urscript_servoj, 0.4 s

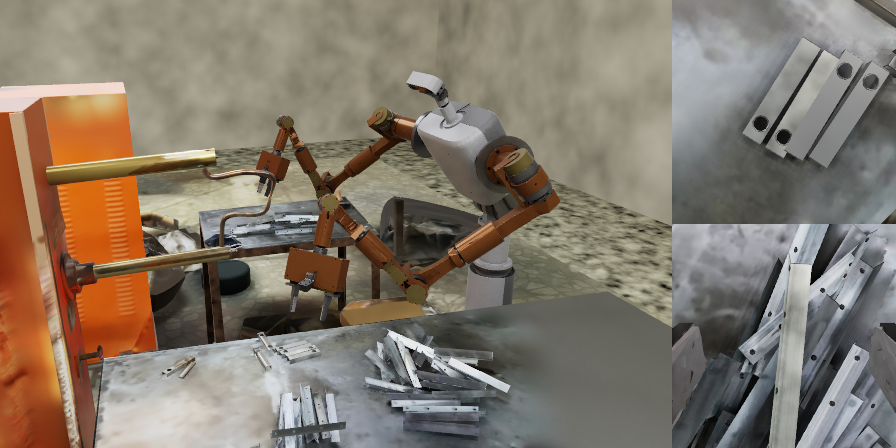R joints 158 -53 -55 -105 35 131 -16, 494 -556 185, 40 11 -91, 25 -97 -1, 51. L joints 2 97 -82 -83 21 124 -55, 589 328 128, 31 26 -92, 64 -76 0, 84. Camera 979 1616 855, -32 -88 -34, -94 34 0
servoj([2.7584, -0.9193, -0.9572, -1.8372, 0.6152, 2.2793, -0.2802]) # right
rq_move(99) # right
servoj([0.0429, 1.7005, -1.4358, -1.4505, 0.3732, 2.1555, -0.9592]) # left
rq_move(1) # left

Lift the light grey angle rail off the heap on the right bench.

servoj([2.7027, -0.9346, -0.9757, -1.8839, 0.5838, 2.2642, -0.2589]) # right
rq_move(129) # right
servoj([0.0406, 1.7005, -1.4358, -1.4507, 0.3746, 2.1558, -0.9601]) # left
